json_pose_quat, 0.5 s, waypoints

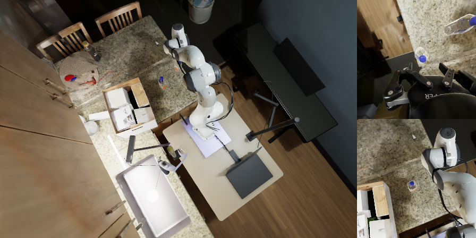R 576 -141 235, 0 0 -100, 34 94 0, 88. Camera -165 346 1631, 19 -13 -97, -55 -83 0
{"arm": {"position": [0.576, -0.141, 0.235], "rotation": [0.001, -0.175, -0.985, 0.001], "gripper": 0.088}}

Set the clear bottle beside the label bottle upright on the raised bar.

{"arm": {"position": [0.577, -0.141, 0.169], "rotation": [0.005, -0.181, -0.983, -0.001]}}
